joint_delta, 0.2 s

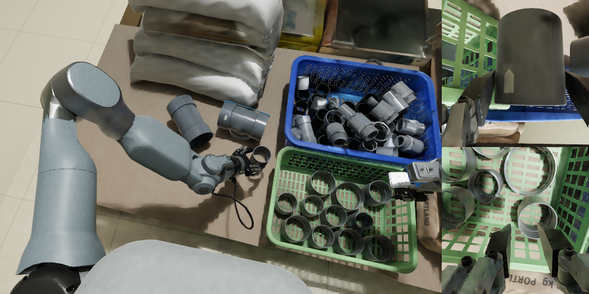R joints 85 15 -137 98 11 -1 -68, 370 -477 218, 0 1 -100, 98 18 0, 28. L joints 151 70 -69 -108 77 16 34, 443 -81 119, 51 -55 -66, 72 69 -2, 64. Camera 107 -6 1026, 36 7 -93, 18 -98 0

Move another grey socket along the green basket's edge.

R516491494490496510489501 L555498540558594576475488
